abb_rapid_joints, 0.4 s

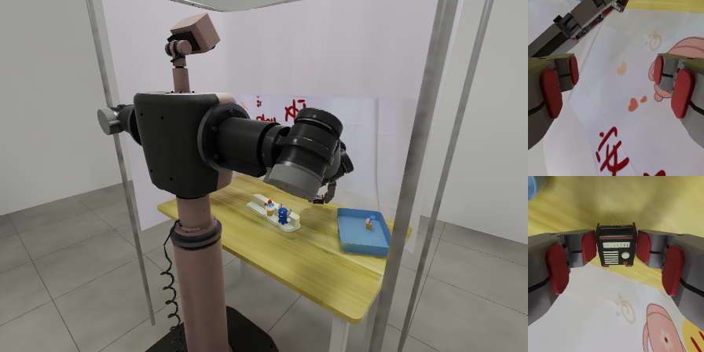R joints -39 106 -139 63 21 -85 21, 587 -127 56, 34 21 -92, -50 87 1, 49. L joints -95 -119 81 -121 -44 82 -149, 526 90 197, 59 -80 -12, 67 57 -46, 105. Camera -414 -637 572, 72 61 -34, 64 -76 0
T_ROB_R: MoveAbsJ [-38.6,105.9,-138.8,62.5,21.2,-84.9,21.5], vmax, fine, tool0;
T_ROB_R: g_MoveTo 49.1;
T_ROB_L: MoveAbsJ [-94.9,-118.8,81.4,-120.6,-44.4,81.7,-148.5], vmax, fine, tool0;
T_ROB_L: g_MoveTo 105.4;

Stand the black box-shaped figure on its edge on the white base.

T_ROB_R: MoveAbsJ [-39.2,105.6,-139.1,63.5,20.9,-85.3,22.2], vmax, fine, tool0;
T_ROB_R: g_MoveTo 48.5;
T_ROB_L: MoveAbsJ [-98.9,-115.2,79.9,-113.9,-49.4,81.1,-148.8], vmax, fine, tool0;
T_ROB_L: g_MoveTo 106.0;
